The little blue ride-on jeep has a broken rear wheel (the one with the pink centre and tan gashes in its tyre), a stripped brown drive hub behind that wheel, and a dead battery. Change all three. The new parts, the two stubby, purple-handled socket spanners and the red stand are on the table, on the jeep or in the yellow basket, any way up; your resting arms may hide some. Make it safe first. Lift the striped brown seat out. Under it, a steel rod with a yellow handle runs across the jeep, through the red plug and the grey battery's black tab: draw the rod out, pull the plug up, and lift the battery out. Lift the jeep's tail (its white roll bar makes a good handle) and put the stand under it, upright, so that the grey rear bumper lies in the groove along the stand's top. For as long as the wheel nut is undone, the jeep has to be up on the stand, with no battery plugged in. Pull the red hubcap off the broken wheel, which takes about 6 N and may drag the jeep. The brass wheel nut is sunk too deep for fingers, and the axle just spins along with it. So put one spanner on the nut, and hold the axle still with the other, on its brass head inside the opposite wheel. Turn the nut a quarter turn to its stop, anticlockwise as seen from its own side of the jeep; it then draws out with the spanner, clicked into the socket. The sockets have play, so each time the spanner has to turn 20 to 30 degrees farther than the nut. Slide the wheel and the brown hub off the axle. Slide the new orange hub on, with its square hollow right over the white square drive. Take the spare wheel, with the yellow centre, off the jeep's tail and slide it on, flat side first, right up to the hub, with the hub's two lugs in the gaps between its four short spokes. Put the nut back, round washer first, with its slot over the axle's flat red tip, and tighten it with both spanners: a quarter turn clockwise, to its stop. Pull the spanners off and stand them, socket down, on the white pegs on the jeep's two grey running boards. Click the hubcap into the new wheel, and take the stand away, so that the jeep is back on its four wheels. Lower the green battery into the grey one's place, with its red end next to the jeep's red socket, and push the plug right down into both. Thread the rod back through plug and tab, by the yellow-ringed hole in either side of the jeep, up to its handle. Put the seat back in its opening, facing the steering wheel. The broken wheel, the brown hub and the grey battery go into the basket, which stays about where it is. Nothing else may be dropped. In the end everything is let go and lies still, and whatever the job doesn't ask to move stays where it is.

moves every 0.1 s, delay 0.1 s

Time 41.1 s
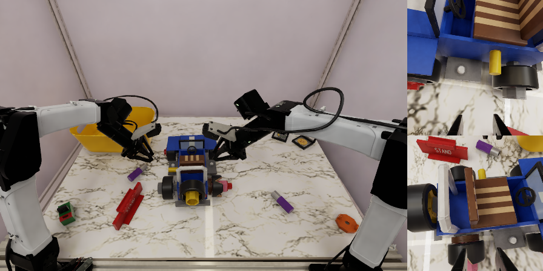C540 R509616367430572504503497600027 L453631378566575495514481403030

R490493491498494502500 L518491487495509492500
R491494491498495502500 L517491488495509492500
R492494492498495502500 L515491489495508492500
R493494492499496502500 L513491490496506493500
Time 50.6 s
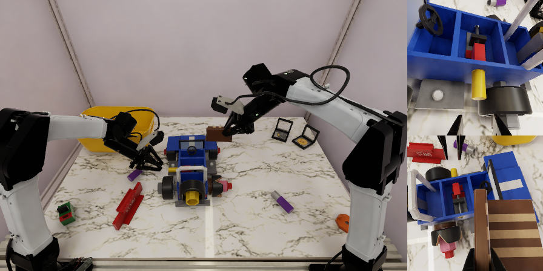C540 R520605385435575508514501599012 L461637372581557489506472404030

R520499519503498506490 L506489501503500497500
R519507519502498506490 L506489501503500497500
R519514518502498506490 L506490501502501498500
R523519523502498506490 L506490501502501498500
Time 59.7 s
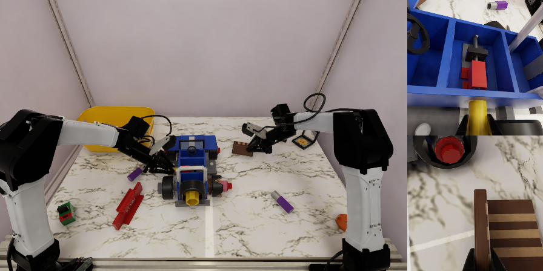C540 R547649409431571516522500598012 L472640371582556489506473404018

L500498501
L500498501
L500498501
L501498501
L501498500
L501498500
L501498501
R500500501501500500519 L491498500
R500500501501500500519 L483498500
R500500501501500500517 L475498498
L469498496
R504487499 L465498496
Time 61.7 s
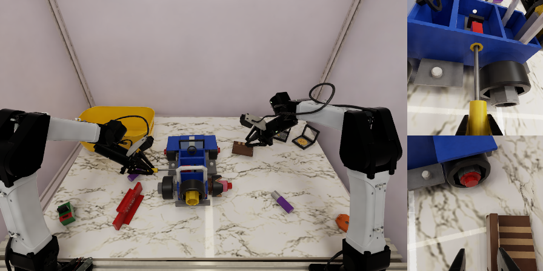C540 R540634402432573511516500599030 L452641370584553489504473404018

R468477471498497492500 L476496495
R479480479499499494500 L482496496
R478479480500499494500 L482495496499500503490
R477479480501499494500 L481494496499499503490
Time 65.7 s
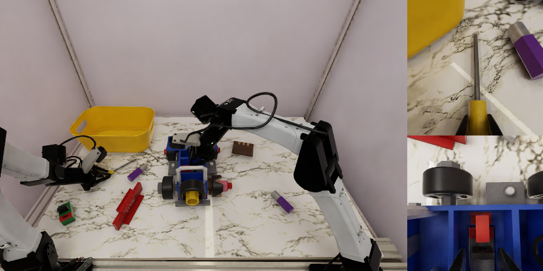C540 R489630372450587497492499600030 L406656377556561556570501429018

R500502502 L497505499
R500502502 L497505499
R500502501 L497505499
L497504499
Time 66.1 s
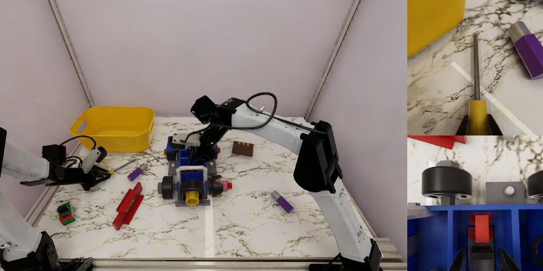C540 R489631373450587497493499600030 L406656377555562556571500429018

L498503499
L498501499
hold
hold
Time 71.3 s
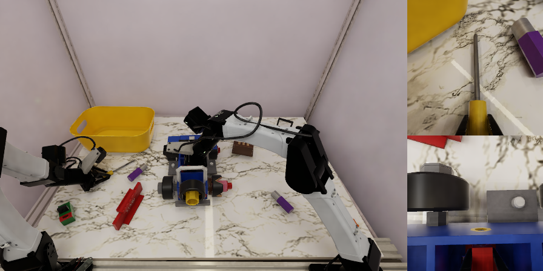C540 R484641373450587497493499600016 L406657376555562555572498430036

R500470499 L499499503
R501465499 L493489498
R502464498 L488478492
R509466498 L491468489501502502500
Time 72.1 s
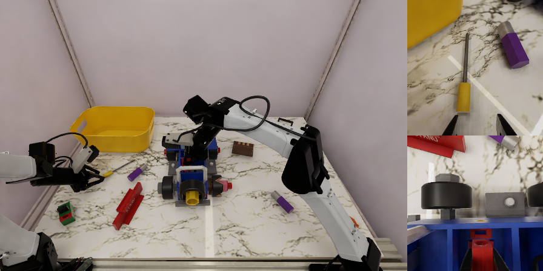C540 R486631373453588496494502600016 L405647369556566551570495429037

R543463507503501502490 L538469503501515504500
R541459506504500504490 L538470505501515505500
R541462504505499505490 L541470507502515506500
R529466504505498506490 L529474509503511505500
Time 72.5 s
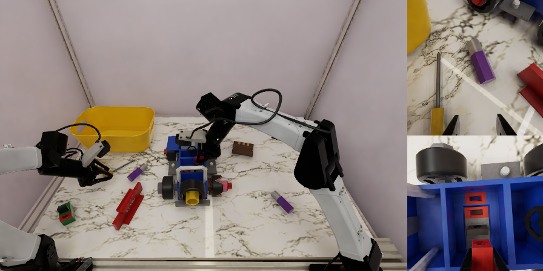C540 R499629375456590496498503600016 L418641367561570538558493419037

R530472505505499506490 L530475510503510504500
R530474507505499506490 L532475511503510504500
R538477507504500506490 L543472512503513505500
R529473507505499507490 L533477513504510503500
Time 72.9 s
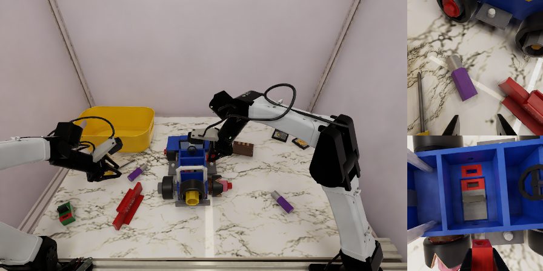C540 R509629376457590496501504600016 L428636367562573529548495412037

R531473508506499507490 L532481513502509504500
R532476507506499507490 L534485511501509504500
R539481507506500507490 L545481512501512505500
R530480505505500507490 L537482512503509503500
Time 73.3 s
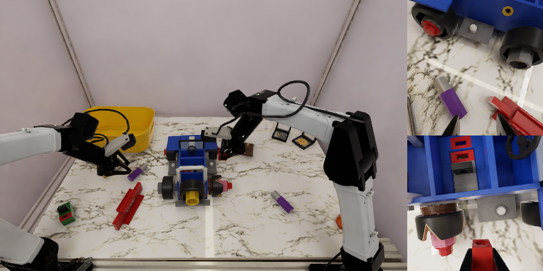C540 R518630378457590498503504600016 L436633367561576522539495408037

R531481508506501507490 L535483513503508503500
R531482509507500507490 L535485512503507503500
R538488507506501506490 L546483513503510504500
R530485506506500506490 L539484513504508502500
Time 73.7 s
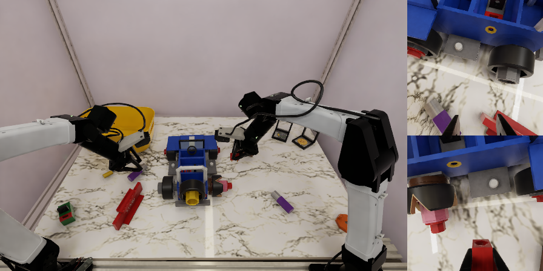C540 R531632380456590500508504600016 L448630368559580513528495404037

R531486508506501506490 L538485513504507502500
R530488508507500506490 L538487512503506503500
R536493507506501506490 L546486512503508503500
R528490506506500506490 L540487511504507502500
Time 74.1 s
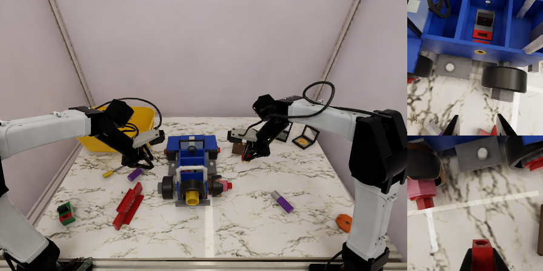C540 R542636382456590502513504599016 L459627369556582508520495402037

R529492508507501506490 L537489511504506502500
R528494508507501506490 L537490511504505502500
R532498507507501506490 L544489512504506502500
R535501509507502506490 L549491510505507502500
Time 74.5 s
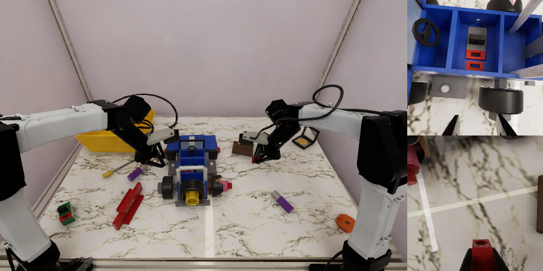C540 R551640384456590504518504598016 L467626369554584504515496401037

R536504511507502506490 L548493509504507502500
R525499508507500505490 L538494509504505502500
R520499508508499505490 L534497509504503501500
R516500508507499505490 L530500509504502500500
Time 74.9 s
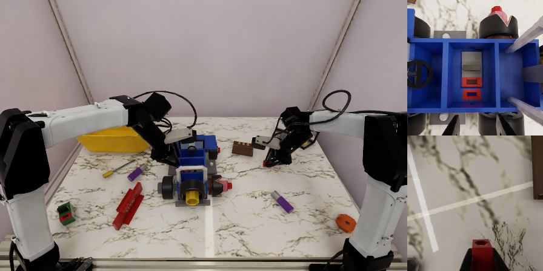C540 R562646386456590507524504597016 L478626370550587501508496400037

R512498506506498505490 L527499509505502499500
R509499505506498505490 L526501509505501498500
R507501505505498505490 L524502509505501497500
R504501502504498504490 L522499510505501496500
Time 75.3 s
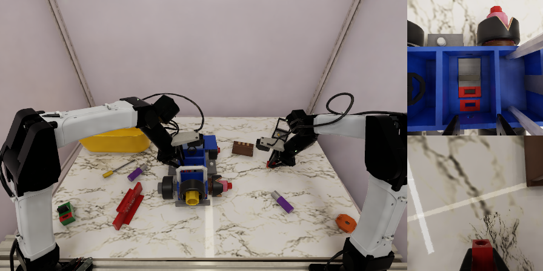C540 R566650387455589510525501597016 L482629370547588499506496400037

R502501503503498504490 L521497511506501496500
R500503503503498504490 L520496512506501495500
R500505502502498504490 L520494513506501495500
R500503500501498504490 L520493512506501494500
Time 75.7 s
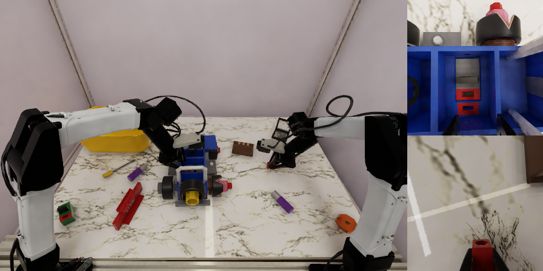C540 R567652387455588512525500597016 L482631369546589498506495400037

R500502501502498504490 L520493512506501495500
R500501502502498504490 L520492512507501494500
R500503501502498503490 L520491512507501494500
R500503501501498503490 L520491512507501494500
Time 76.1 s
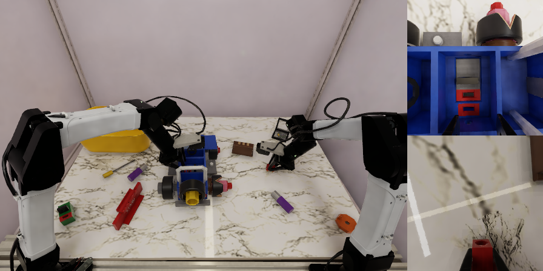C540 R567655388454588512525500597016 L483631370546589499506495400037

R500502500501498503490 L519492511506501495500
R501500500501498503490 L518492510506501495500
R501500499501498503490 L518492510506501495500
R501500499500498503490 L518492510506501495500
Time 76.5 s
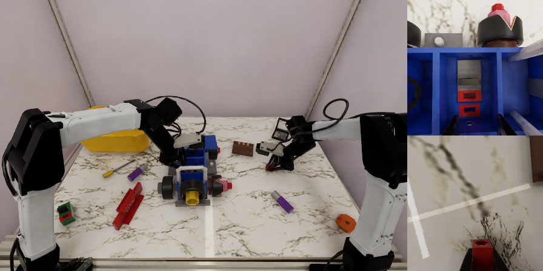C540 R567655388454588513524499597016 L483631370546589499507495400037

R502500498 L518492510506501495500
R502500498 L518492510506501495500
R502500498 L517492510506501495500
R502500498 L513493509504500496500
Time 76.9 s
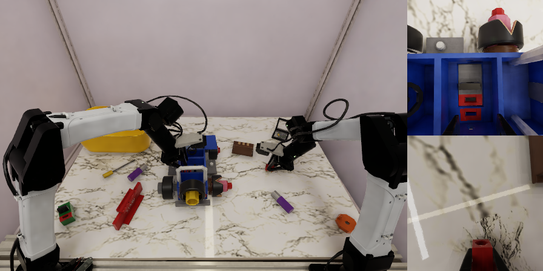C540 R566655388453587513524499597016 L485630370548588500506497400037

R502500498 L507496507503500498500
R502500498 L503498504
R502500498 L502499503
R501500498 L502499502
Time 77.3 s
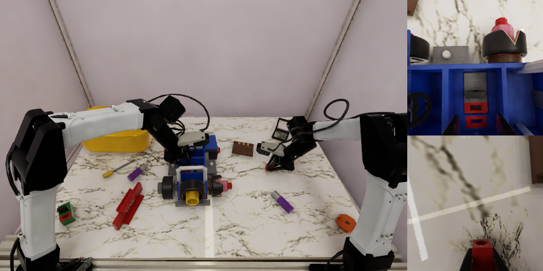C540 R567655388451586512523499597016 L487629372549587502506500400037

R501500498 L502499502
R500500498 L502499502
R500500498 L502499502
R500500498 L501499502
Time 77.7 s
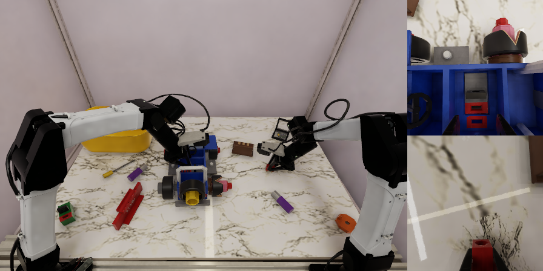C540 R567655388451586512523499597016 L487629372550587503506500400037

R500500498
R500500498
R500500498
R500500498 L504505501
R500500498 L507512501
R500500498 L509517501
R500500498 L509519500
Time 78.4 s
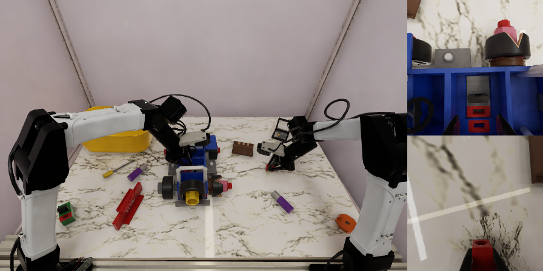C540 R567655388451586512523499597016 L489631373550586504505501400037

R500500498 L505516499498500501500
L503515498
L501515497
L502513497
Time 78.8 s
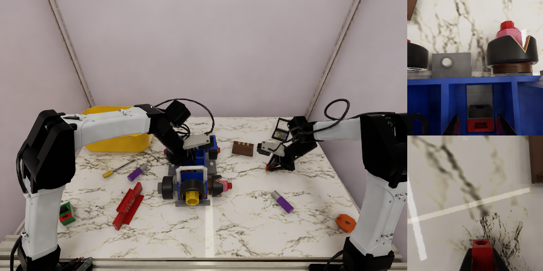C540 R567655388451586512523499597016 L491635373550587503505501400037

L503512497
L502513497
L501514497
L500514497
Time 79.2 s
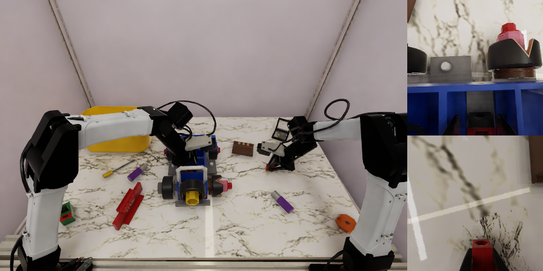C540 R567655388451586512523499597016 L493636374551586503505501400037

L499513497
L498511496
L497510496
L496509496
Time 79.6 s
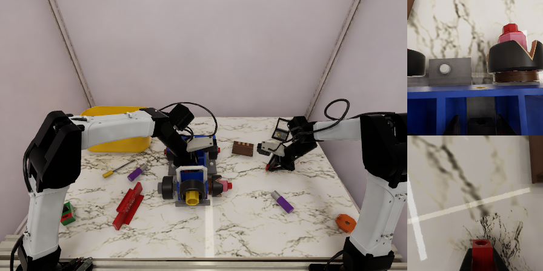C540 R567655388451586512523499597016 L494637374551586503505501400037

L496509496
L496509496
L496509496
L496509496
L495509497
L496507498
L497504499
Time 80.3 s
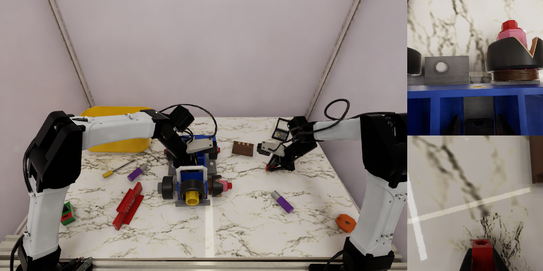C540 R567655388451586512523499597016 L493638373550587502505500400037

L498502500
L498502500
L498502500
L498502500
L498502500
L498502500
L498501500
hold
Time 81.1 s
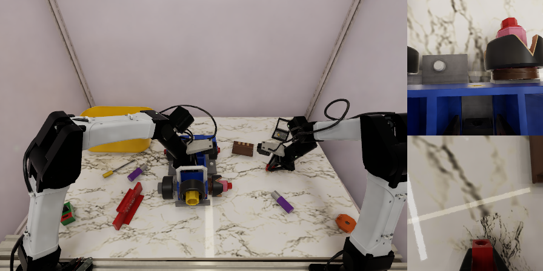C540 R567655388451586512523499597016 L493639373550587502505500400037

hold
L499500500500499500462
L499500501500499500462
L499500500500499500474
L499500500500500500474
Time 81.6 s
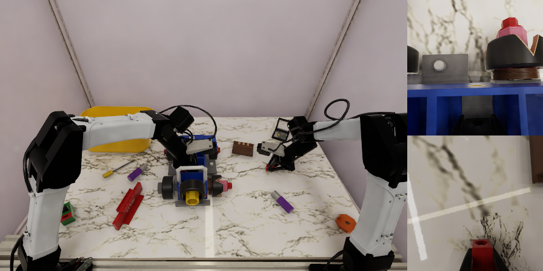C540 R567655388451586512523499597016 L493639373550587502505499400026

L499500500500500500474
L500500500
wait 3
R500500500500500499514 L500494500
R500500500500500499512 L500487500
R503490499500500500511 L500481500
R505479503 L500475500
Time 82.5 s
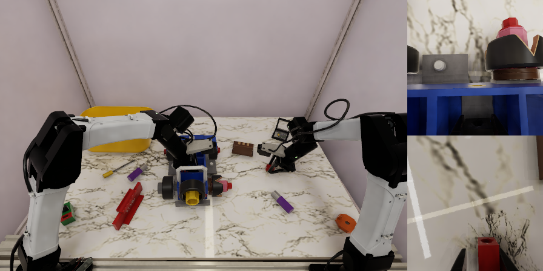C540 R567656386452587509523503597027 L493639372549587502506499400026

R506472505504500500500 L500469500
R506464509506500500500 L500466500
R505461514509499501500 L500466500
R504463516510499501500 L500464500
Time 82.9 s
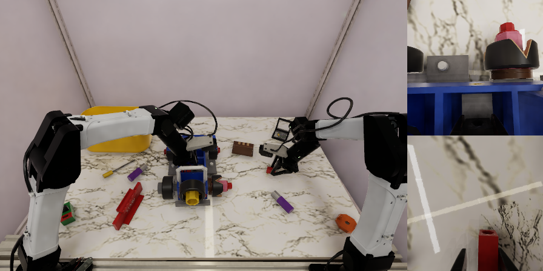C540 R569652383452588505524507597027 L493634373549587502506499400026

R503471514509499501500 L500464500
R501477513509498501500 L500464499
R500480514509498501500 L498464500
R500480516510498501500 L497464501501499499490
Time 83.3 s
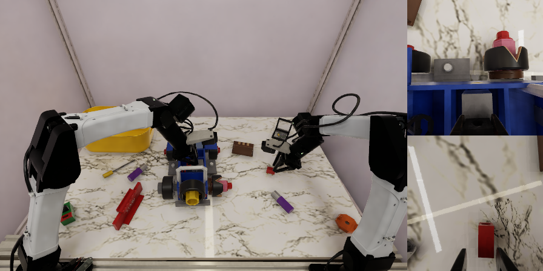C540 R570649382453588504525509596027 L493627373548587502506499400026

R500480518511498501500 L488460506501495499490
R500480518511498501500 L479456510501492499490
R500481518512498501500 L479462510500492499490
R500481518512498501500 L471460514501489499490
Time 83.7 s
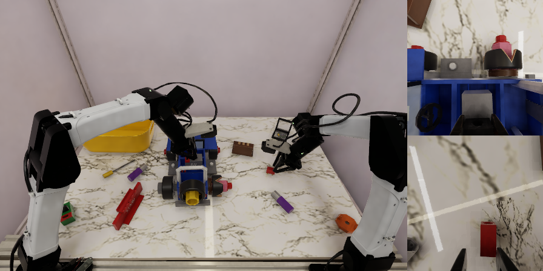C540 R570649382453588504525509596027 L490621374547588503510498401026

R499481519512498501500 L468457516502487498490
R500481519511498501500 L463453517502485498490
R500482518511498501500 L470453513504488497490
R500482518511498501500 L469449514505488496490
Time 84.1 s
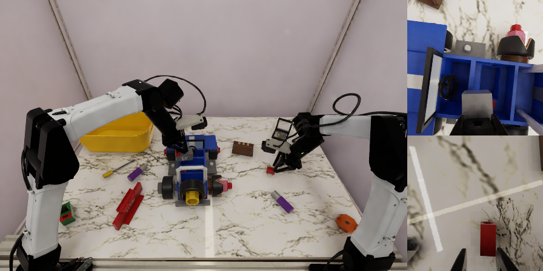C540 R570649382453588504525509596027 L481618380544590507523496403026

R500482518511498501500 L467449513506487496490
R500482518511498501500 L461448516505485496490
R500482518511498501500 L467452513506487496490
R499483517511498501500 L465454514506486496490
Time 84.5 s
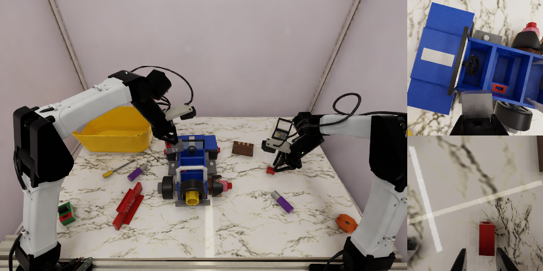C540 R570647383452588506525507597027 L471613386542590513536496407026

R499487514509498501500 L465456513506486496490
R498494509506499501500 L460456516506485497490
R499499506503499500500 L467458513506487497490
R499500504 L464459514507486497490
